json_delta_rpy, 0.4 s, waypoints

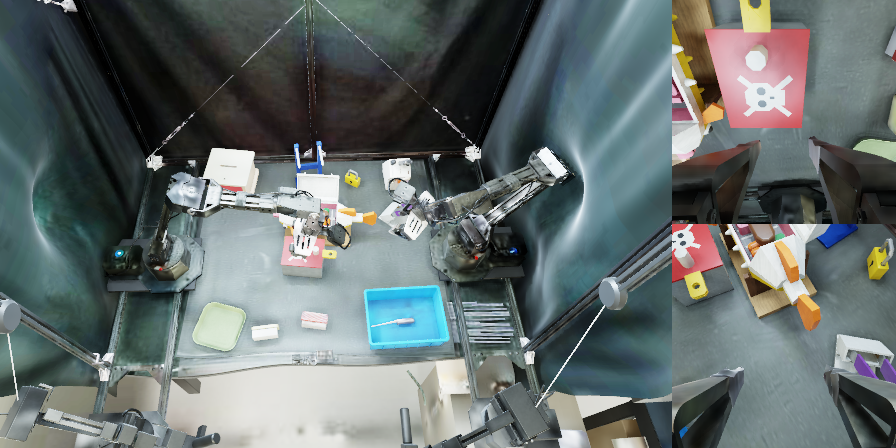R 26 -239 188, 33 53 -78, 86 -52 1, 60. L -27 64 157, 4 26 -96, -99 13 0, 41. Camera -690 -14 1340, 53 -3 -85, -4 -100 1

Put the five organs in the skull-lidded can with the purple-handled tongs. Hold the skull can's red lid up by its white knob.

{"right": {"position": {"x": 83.3, "y": 9.1, "z": 1.1}, "rotation": {"roll": 1.3, "pitch": 0.1, "yaw": -9.4}}, "left": {"position": {"x": 16.9, "y": -61.0, "z": -20.0}, "rotation": {"roll": 2.3, "pitch": -0.2, "yaw": -0.1}, "grip": 0.66}}
